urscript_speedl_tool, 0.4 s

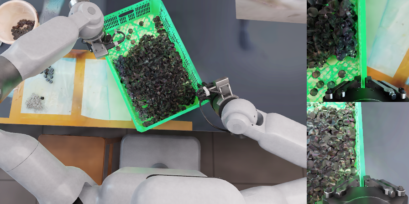R 152 939 234, -24 82 52, 91 2 40, 6. L -212 937 367, -4 100 8, -92 -1 -39, 6. Camera 1032, -2 99 17, 100 2 0

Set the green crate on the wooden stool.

speedl(in_tool([0.086, -0.078, -0.026, 0.24, 0.00, -0.33]), a=5) # right
rq_move(255) # right
speedl(in_tool([0.063, 0.176, -0.081, -0.04, 0.00, -0.42]), a=5) # left
rq_move(255) # left
